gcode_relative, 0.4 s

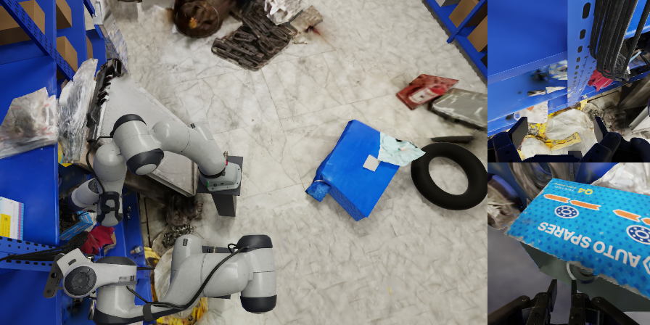R 653 59 181, 75 27 -61, -58 70 -42, 22. L 345 299 380, 45 -1 -89, 0 -100 2, 87. Camera -212 270 1443, 3 -39 -92, -100 -8 0

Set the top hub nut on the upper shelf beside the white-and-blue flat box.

T1 G91 G1 X-47.3 Y-43.4 Z22.2 A0.5 B2.2 C-4.0 S21.8
T2 G91 G1 X0.0 Y0.0 Z0.0 A0.0 B0.0 C0.0 S87.5
